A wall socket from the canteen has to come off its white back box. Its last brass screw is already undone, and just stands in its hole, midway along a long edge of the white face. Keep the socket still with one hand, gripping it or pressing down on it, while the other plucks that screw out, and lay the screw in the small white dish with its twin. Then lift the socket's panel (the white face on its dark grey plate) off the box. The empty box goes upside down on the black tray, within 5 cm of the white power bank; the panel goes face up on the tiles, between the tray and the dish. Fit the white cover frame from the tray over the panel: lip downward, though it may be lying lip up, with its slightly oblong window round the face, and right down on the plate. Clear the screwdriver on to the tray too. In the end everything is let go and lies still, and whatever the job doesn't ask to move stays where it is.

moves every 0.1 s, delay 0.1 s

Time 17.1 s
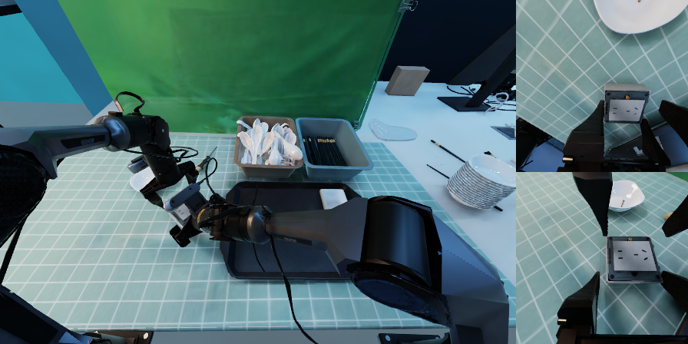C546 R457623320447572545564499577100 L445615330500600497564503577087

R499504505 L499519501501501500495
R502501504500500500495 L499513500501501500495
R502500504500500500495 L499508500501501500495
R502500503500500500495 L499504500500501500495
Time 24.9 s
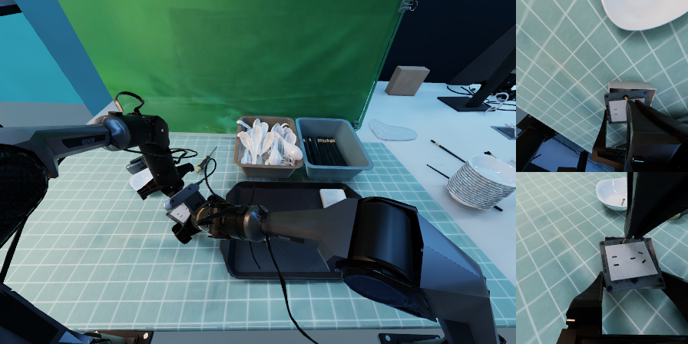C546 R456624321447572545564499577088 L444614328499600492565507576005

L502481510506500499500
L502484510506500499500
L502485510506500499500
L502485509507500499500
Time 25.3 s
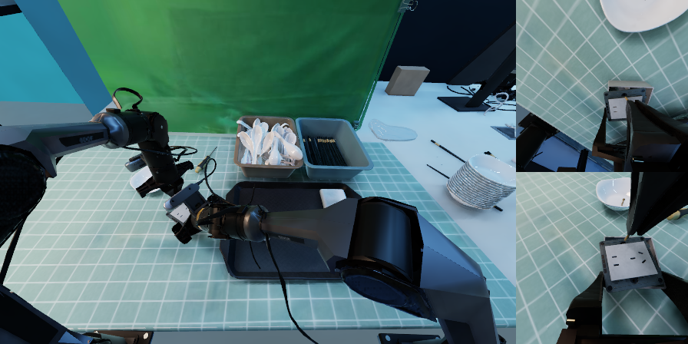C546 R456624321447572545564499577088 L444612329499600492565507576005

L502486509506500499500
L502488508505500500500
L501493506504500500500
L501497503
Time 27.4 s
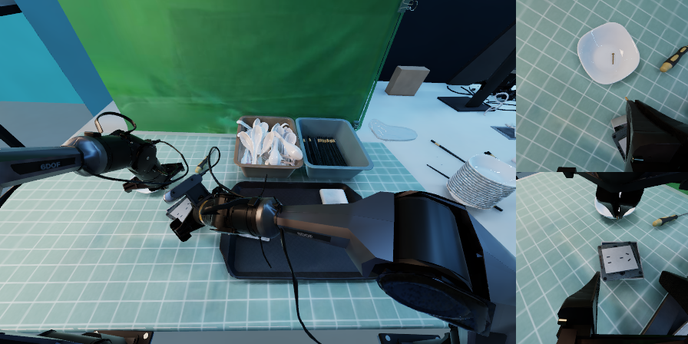C546 R460614319448572546565499576099 L432612339482591538587496550005

R525471489492506501500 L477503515514517510500
R524475491491506501500 L482502512510514508500
R527477492489508502500 L482502512510514507500
R532478494488509503500 L480503513510514506500
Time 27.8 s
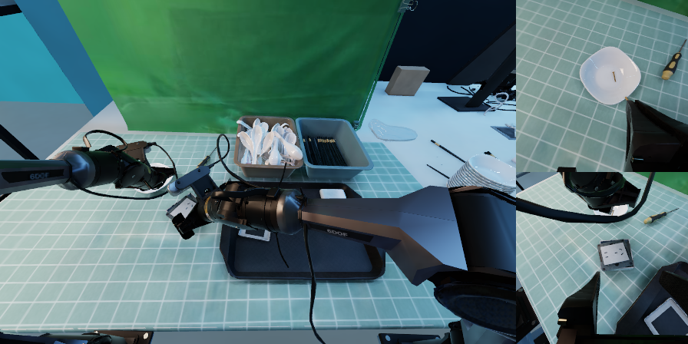C546 R467605316449575543569506572099 L425612344482582554594498534005

R530481495489509503500 L482504511509513505500
R531479494488509504500 L482507512509515504500
R533477493487510505500 L480508513509516503500
R529480494488508504500 L482508511508514503500
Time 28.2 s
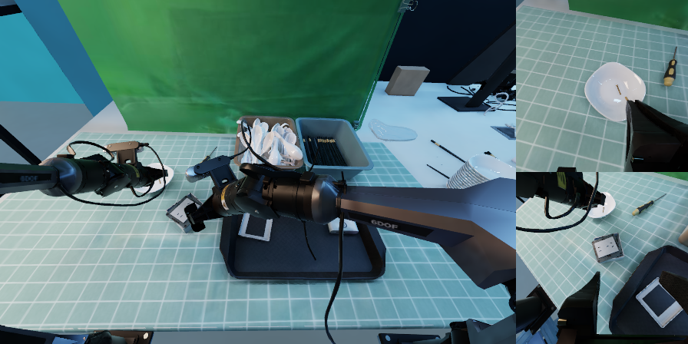C546 R477598314451578538576517563099 L418612348487575565598499520005

R530479494487509505500 L483513510507514503500
R532478493487509506500 L483518510507514502500
R527482494489507506500 L487518508506511501500
R528480494488508507500 L492520504504508501500
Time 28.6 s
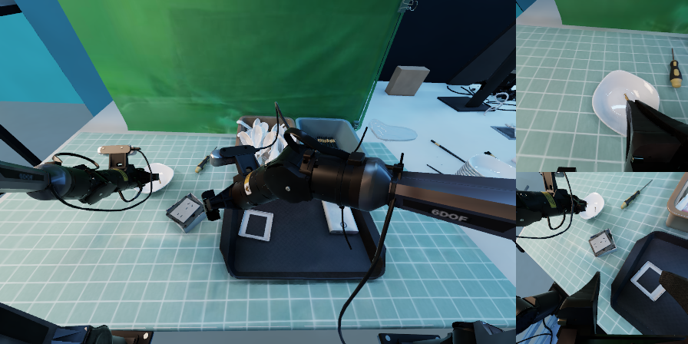C546 R487591312450581532581530550099 L412616352496568573600499506005

R530479493487508508500 L497522501502504501500
R526482494489507507500 L499520500
R527480493489507509500 L499514499
R530478492488508510500 L498508499
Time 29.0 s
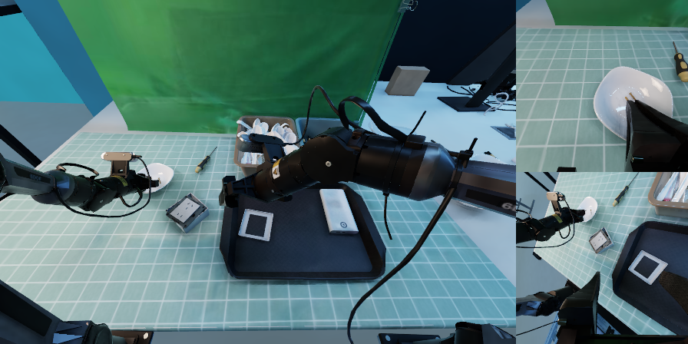C546 R496584310447580526582542537099 L412621353499566575600500500005

R525482493490507509500 L499505498
R526480493491507510500 L499505498
R528479493490508511500 L499505498
R524483494492507509500 L499505498
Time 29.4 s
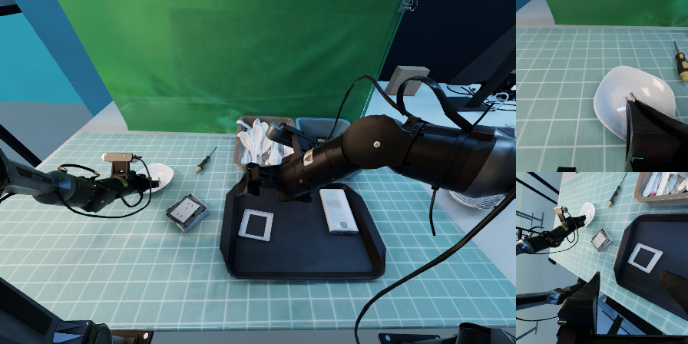C546 R505578308441577523580555524099 L412622353499566575600500501005

R525481494492508511500 L499504498499500500520
R528479493492509513500 L499502499499500500520
R522483495494507511500 L499501499500500500512
R523481494494507513500
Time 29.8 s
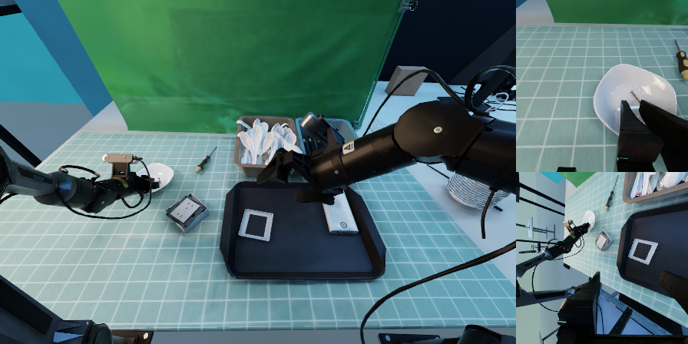C546 R514572307434572522575566510099 L411623353500566575600500501023

R527479493494509515500
R521484494496507511500
R521482494497508513500 L500488500
R524480494497510515500 L500477500
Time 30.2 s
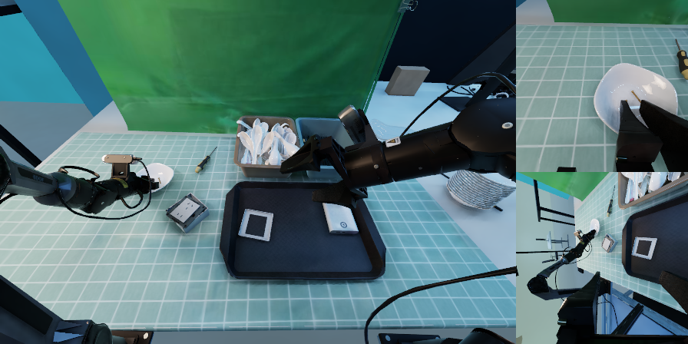C546 R522566305427563526565576498099 L411623353500566575600500501024

R530476494498513518500 L501466499
R530474493500514518500 L501460499499500503500
R529475493503515518500 L511468492497501510509
R529476494504515518500 L521478484495502516509
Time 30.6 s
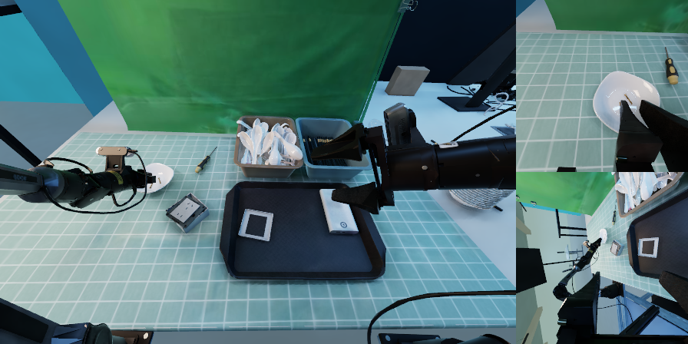C546 R531558304422550537549586487099 L413614352500567574600500500026

R518484496504509512500 L518489486496502514505
R515485497505508510500 L520496481493503513509
R515486496505509510500 L523499477491505514508
R512489497504508508500 L519498481492504511500
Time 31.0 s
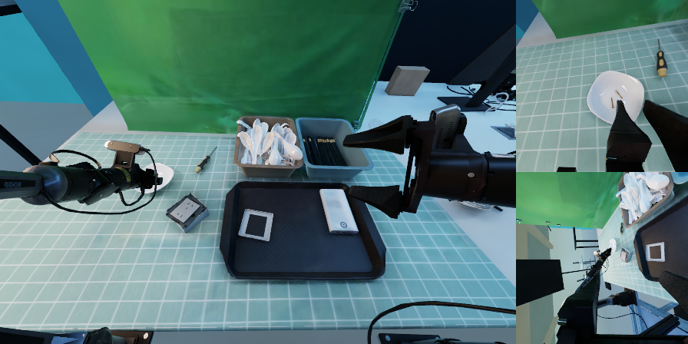C546 R539553303422537550534593485099 L420610347494570571599515494038

R506493498503504505500 L522499480490506510509
R501497499 L524498478488507510509
L520499481490506507505
L512499486492504504500
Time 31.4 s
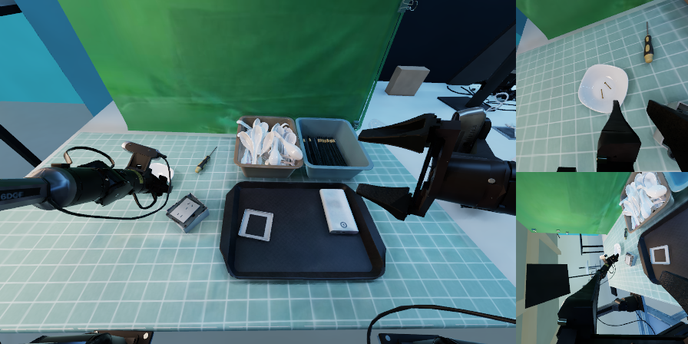C546 R541551303423532555529595485099 L428610341490576564596525485048

L517498485491506502508
L527497480487510502508
L534495477484513499511
L533495477484513496507
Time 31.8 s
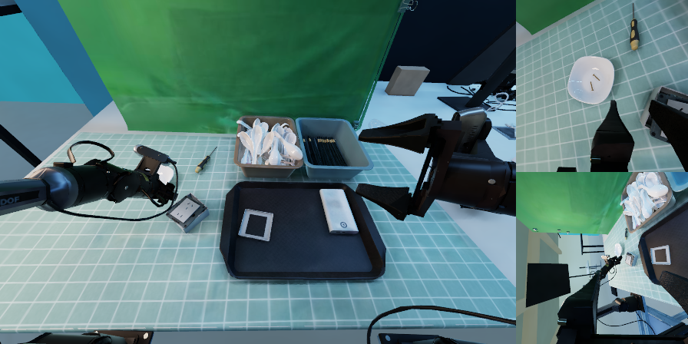C546 R541551303423531555528595486099 L434611335493583555593525474057

L525495483489510496500
L522495486491509495507
L520495488492509494507
L519494489492509494500
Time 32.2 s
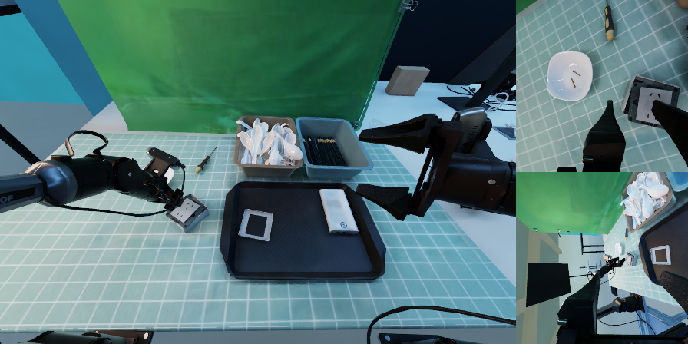C546 R541551303423531555528595486099 L441611330502590543590516461066

L517494491494507495500
L513494492495506495505
L511494494496504495505
L511494494496505495500
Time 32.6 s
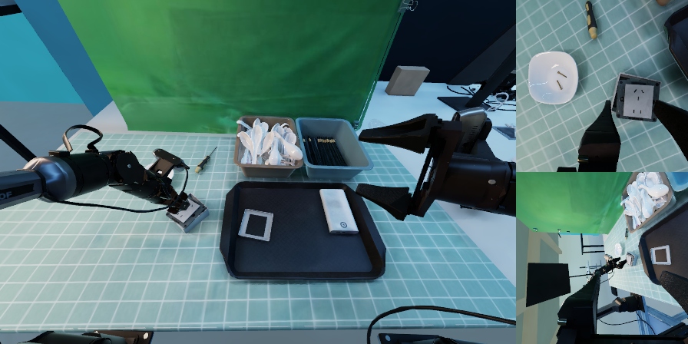C546 R541551303423531555528595486099 L446611327510593536588508453071

L510494495496504495500
L510495494496505495500
L509495495497504496500
L507496497498503497500
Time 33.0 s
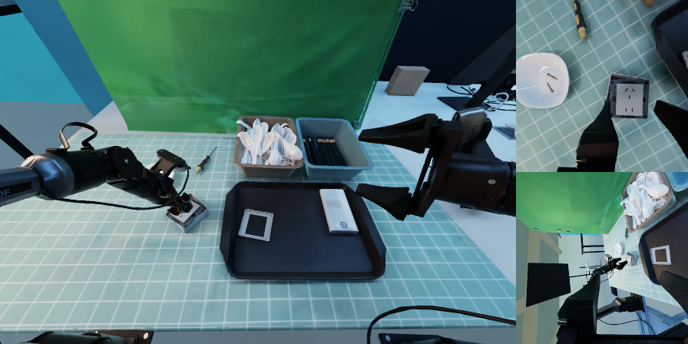C546 R541551303423531555528595486099 L449610325516593532586502449072

L504496499
L503496500
L502496500
L502496500
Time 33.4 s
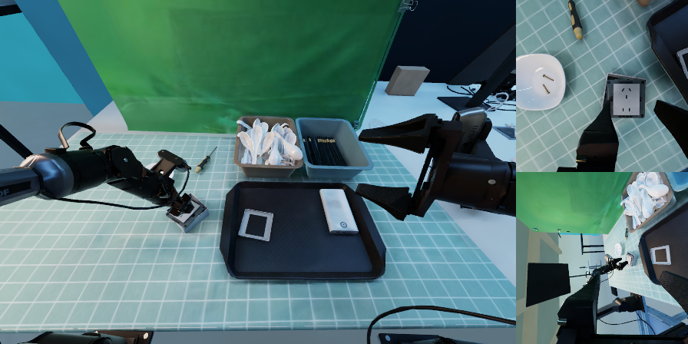C546 R541551303423531555528595486099 L450610324518593531585500448072

L502497499
L501498500
hold
hold
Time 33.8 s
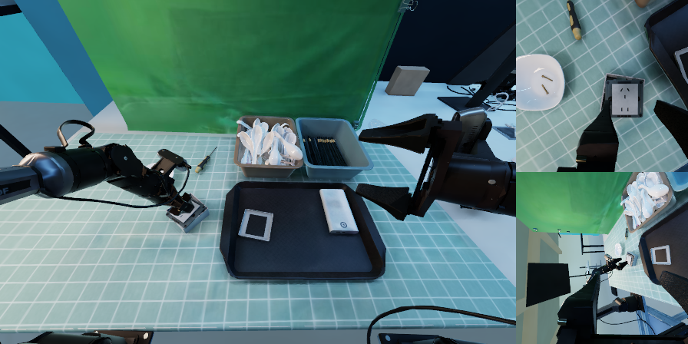C546 R541551303423531555528595486099 L450610324519594530585500447072

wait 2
L501508500
L501515501
L501517501
L500520500
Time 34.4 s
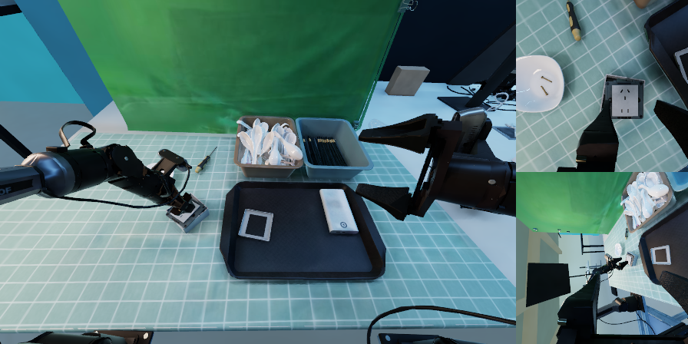C546 R541551303423531555528595486099 L451611325519593530585499447072

L499518500
L500517500
L500516499
L500512499
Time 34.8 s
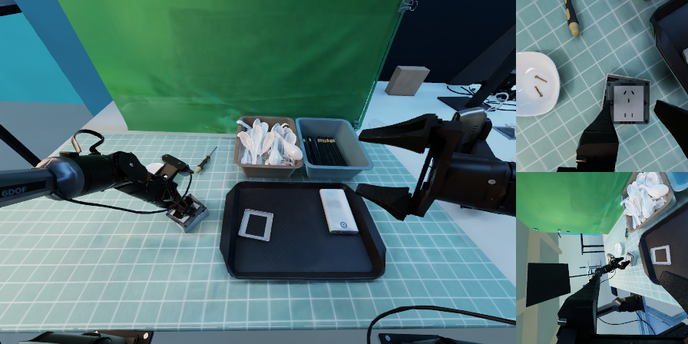C546 R541551303423531555528595486099 L451615325520593530585499448072

L500512498
L500512498
L500514498
L500513498
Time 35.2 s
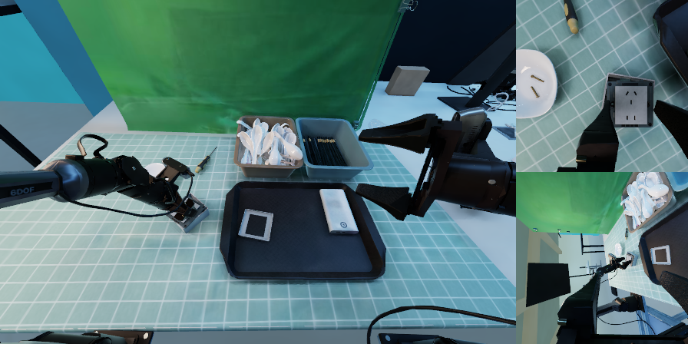C546 R541551303423531555528595486099 L450617325520593531585499448072

L500510498
L500507498
L500506498499499501493
L500506498499499501493
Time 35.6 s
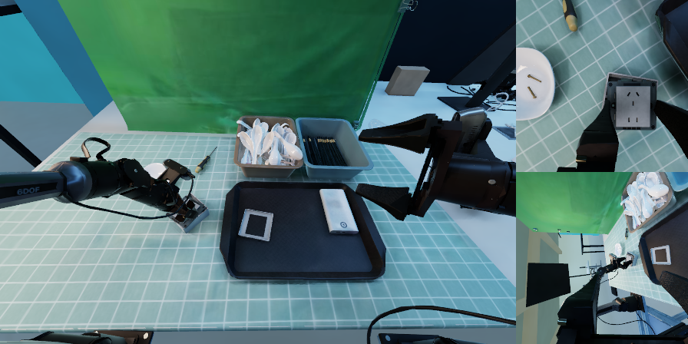C546 R541551303423531555528595486099 L451619325520593531585499448071

L500505498499500501486
L499503498499500501486
L499502499500500501486
L498501499500500500486
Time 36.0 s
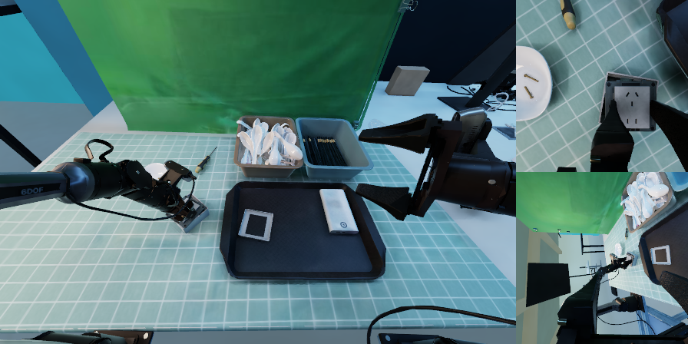C546 R541551303423531555528595486099 L451620325519593530586499448053

L499501499499500500486
L499501499499500500493
L499501499499500500493
L499501499499500500493
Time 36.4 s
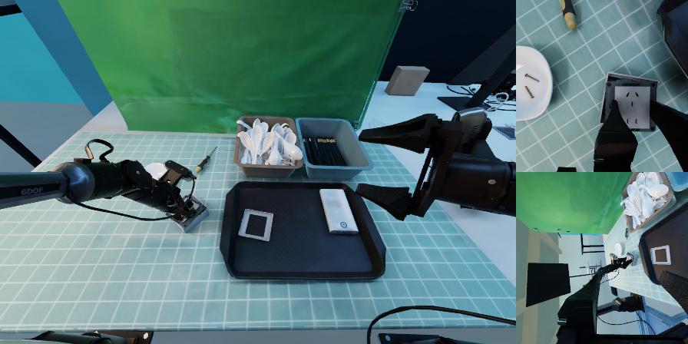C546 R541551303423531555528595486099 L451620325519593531586499448051

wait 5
L500494499
L500487499
L500481500
L501475501
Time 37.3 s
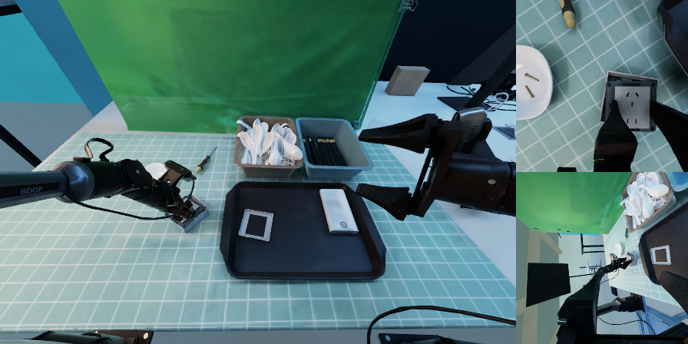C546 R541551303423531555528595486099 L451619324519594529585499448051

L502470504503499499490
L502467507504499499490
L502466508505499499490
L502466508504499499490
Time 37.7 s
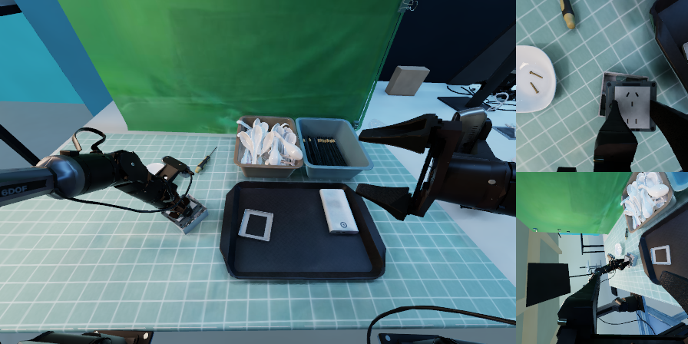C546 R541551303423531555528595486099 L450614323518595526585498447051

L507473521504499499490
L511480534504499499490
L512486535504499499490
L515493537504500499490
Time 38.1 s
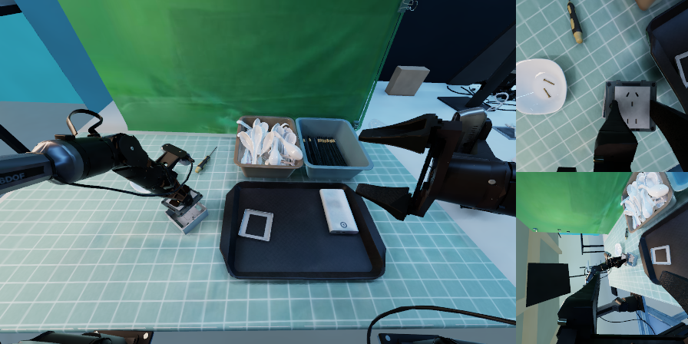C546 R541551303423531555528595486099 L451609329518595527585499448051

L517496539503500499490
L519498544503500499490
L515496534504500499490
L515498534504500499490
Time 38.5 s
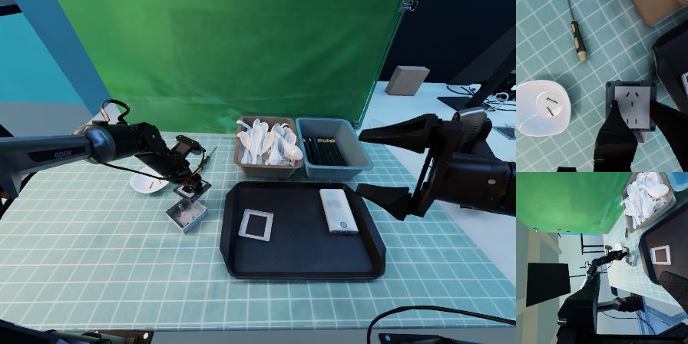C546 R541551303423531555528595486099 L455611340518595526585499447051

L516500537504500498490
L518501543504500498490
L515512533504500498490
L512522522504500499490
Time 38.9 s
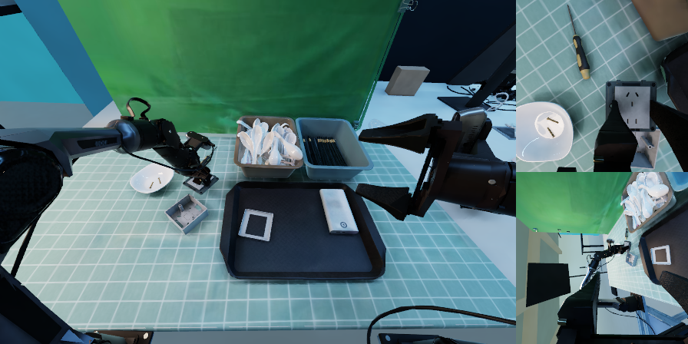C546 R541551303423531555528595486099 L458616350518595526585499447051

L509522513504500499490
L508517511505500498490
L507505508505500498490
L506502505503499498490
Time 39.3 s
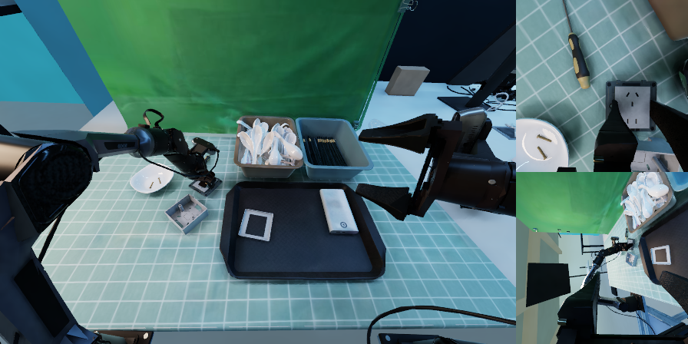C546 R541551303423531555528595486099 L460623354517595527585500447051

L505502502
L505502501
L506502501
L505501501
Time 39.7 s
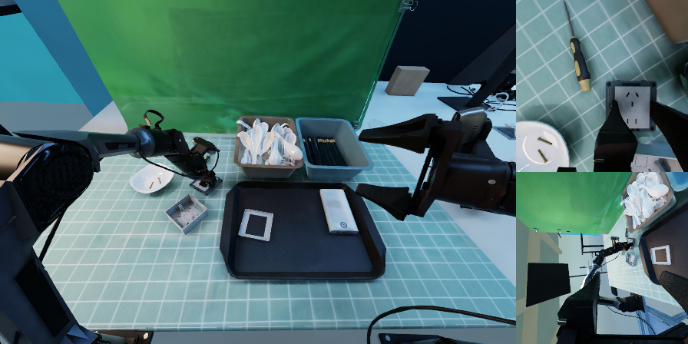C546 R541551303423531555528595486099 L460623355518594529585500447051

L505501500501500499530
L504501499500500499530
L504501499500500499521
L502501498
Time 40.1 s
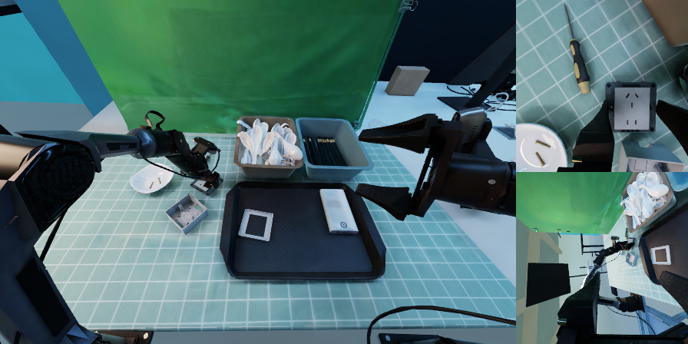C546 R541551303423531555528595486099 L461624355518594530585500448078

L501501498
hold
L501497501
L501488502
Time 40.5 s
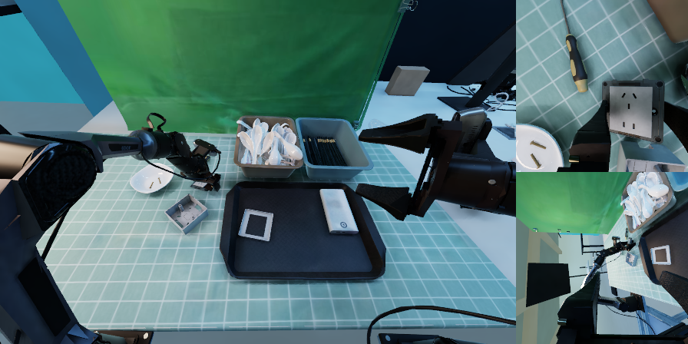C546 R541551303423531555528595486099 L461625354518594529585499448080

L500480502
L500473502
L500466503
L497464500503501500500
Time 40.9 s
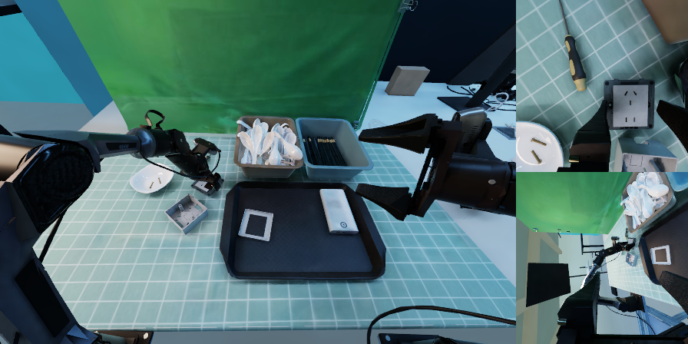C546 R541551303423531555528595486099 L461622353519594527585498448080

L495464495504502500500
L490475483504504500509
L485487471504505500509
L482497464504506499505
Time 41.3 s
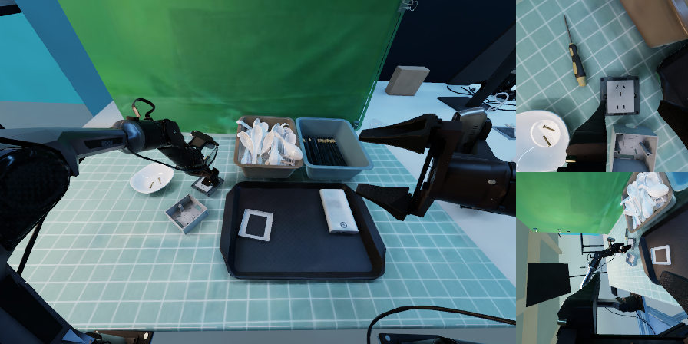C546 R541551303423531555528595486099 L461615349520594527583498445086

L482499467505505499508
L484497473506505499508
L487496479506504499505
L489495484506503499500
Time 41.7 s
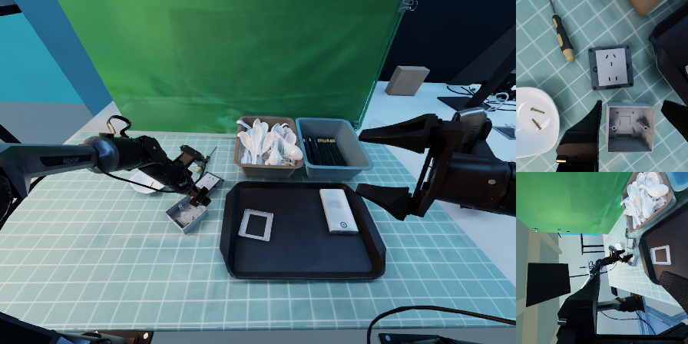C546 R541551303423531555528595486099 L456617335524594526579496439096

L490495488506502499500
L492494496505501500500
L493493498505501500500
L493493499505501500500
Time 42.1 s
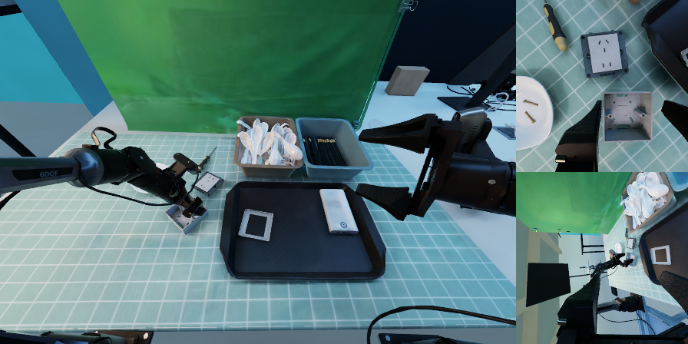C546 R541551303423531555528595486099 L454618330526593526577496437096

L493494497504501500500
L493494498504501500500
L493494498504500500500
L493494498504500500500
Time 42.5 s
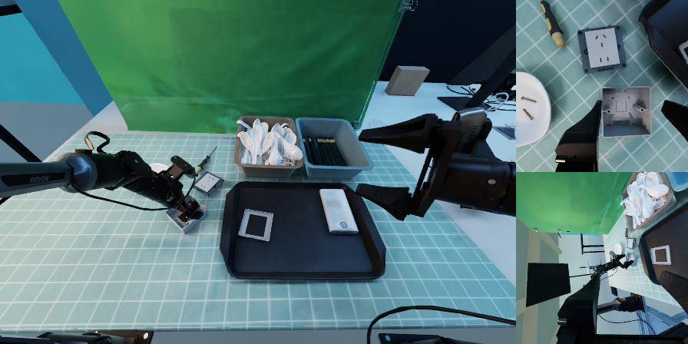C546 R541551303423531555528595486099 L453618327527593527576496435096

L494494498504500500500
L495494501504500501500
L496493504504500501500
L496493506504499501500
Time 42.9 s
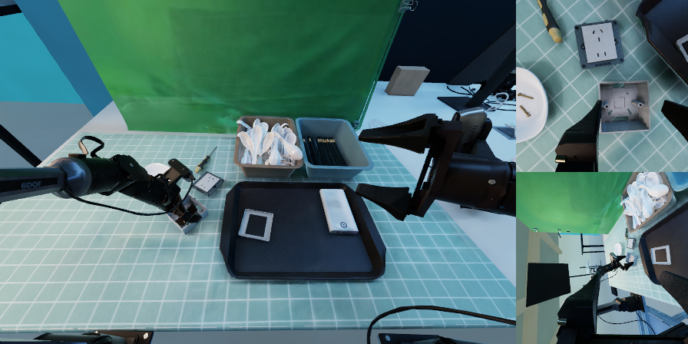C546 R541551303423531555528595486099 L453619325528592527576496435096

L496493506504499501500
L496493506504499501500
L496493505503499500500
L497494504
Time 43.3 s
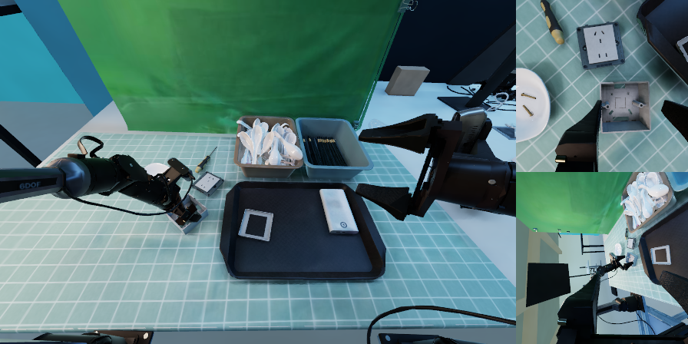C546 R541551303423531555528595486099 L452618326527592528576497435096

L498496503
L499497502
L500498502
L500499502
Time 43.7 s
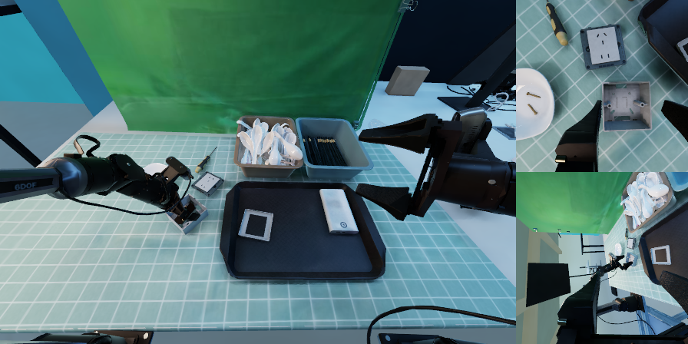C546 R541551303423531555528595486099 L452617326527592529576498435096

hold
hold
hold
hold
hold
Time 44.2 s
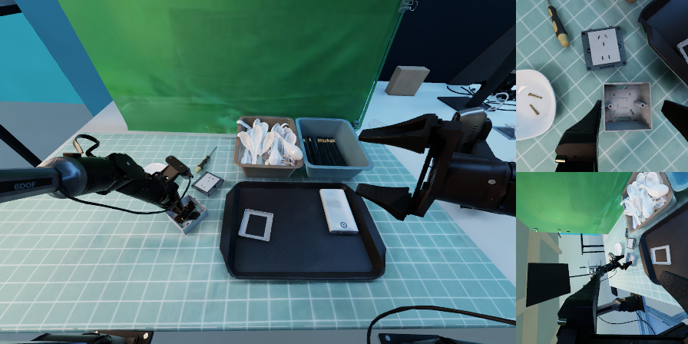C546 R541551303423531555528595486099 L452617327527591530576499435096

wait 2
L500509499500499501500
L499516498
L498520498500498501500
L498521496
L499518496
L500516496
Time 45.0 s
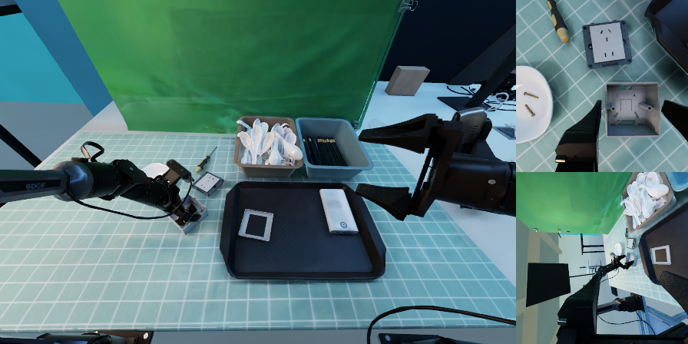C546 R541551303423531555528595486099 L451621327526591532578499437096

L500515496
L500515496
L500514496
L500513496
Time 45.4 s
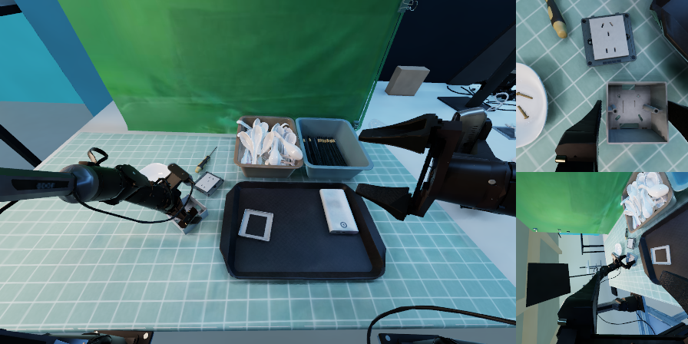C546 R541551303423531555528595486099 L451624327526591532578500437096

L500510495
L500508495
L500507495499499500494
L500506495498499500494
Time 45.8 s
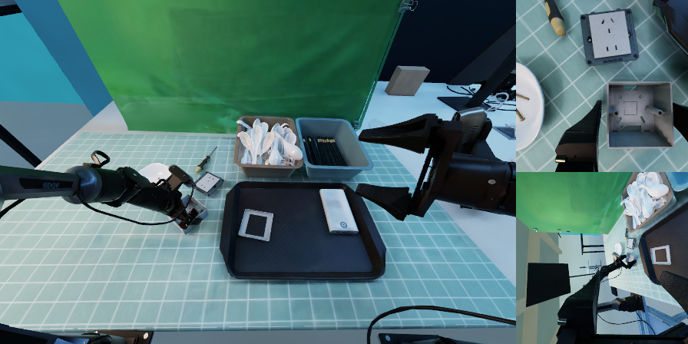C546 R541551303423531555528595486099 L451626327526591532578500437095

L500506495498500501488
L499506495498500501488
L499505495499500501488
L499505495499500501494
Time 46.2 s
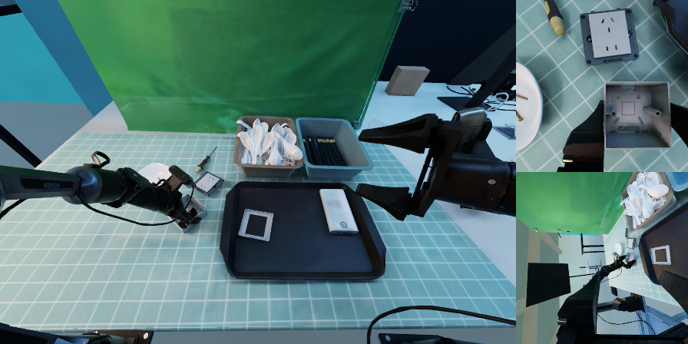C546 R541551303423531555528595486099 L451626327527591532578499438088

L499504496499500501494
L499504496499500501494
L499504496499500501504
L500504496
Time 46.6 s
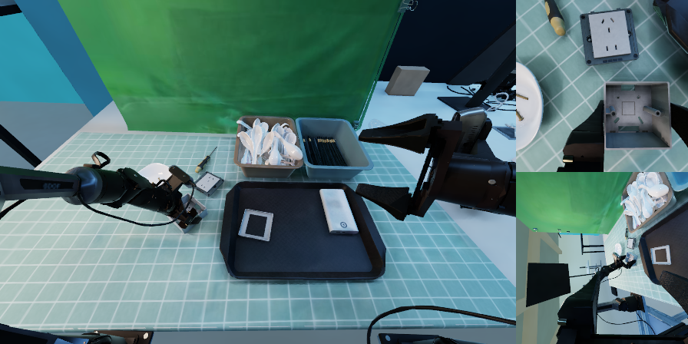C546 R541551303423531555528595486099 L451626327526591533578500438088

L500504496
L500504496
L500504496
L500504496
L500504496
L500504496
L500504496
L500504496
L500504496
L500504496
L500492496
L500480496
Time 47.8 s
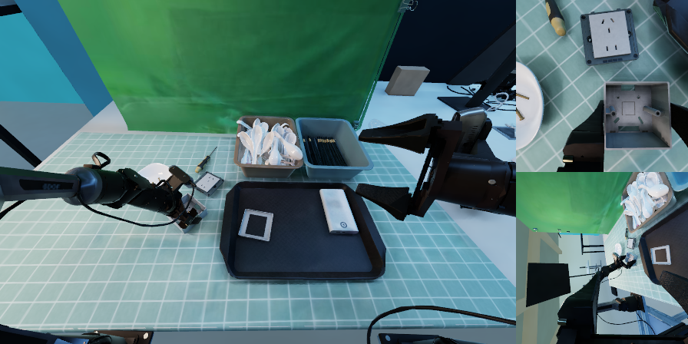C546 R541551303423531555528595486099 L451626327526591533578500438088

L503469495495498498500
L509459497494496496500
L516460499490492494500
L520465498487489492500
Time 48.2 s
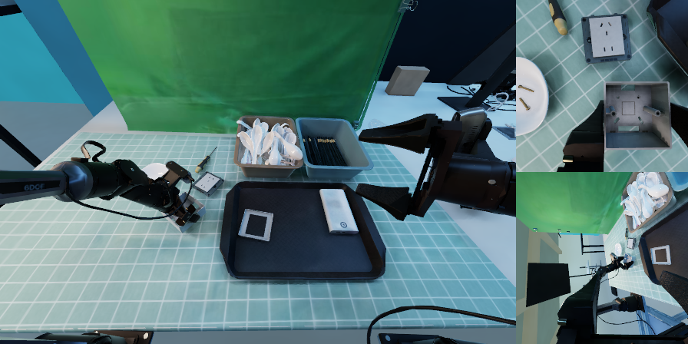C546 R541551303423531555528595486099 L452619325526593528580496441088

L522471497484487491500
L522473496483486491500
L523474495483485491500
L523476494482485491500
